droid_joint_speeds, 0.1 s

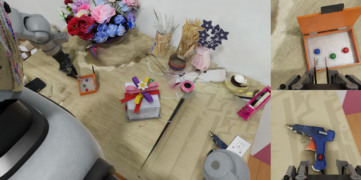R joints 59 -6 -128 134 112 -17 55, 347 -362 104, 48 -12 -87, -22 -98 1, 46. L joints 120 15 -48 -102 -58 31 29, 402 374 61, 17 -23 -96, -80 -61 0, 25. Camera -14 -225 848, 50 31 -81, 52 -85 0

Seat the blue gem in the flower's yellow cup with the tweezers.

[0.00, 0.00, 0.00, 0.00, 0.00, 0.00, 0.00, 0.53, 0.02, 0.05, -0.01, 0.01, -0.04, 0.02, 0.00, 0.78]
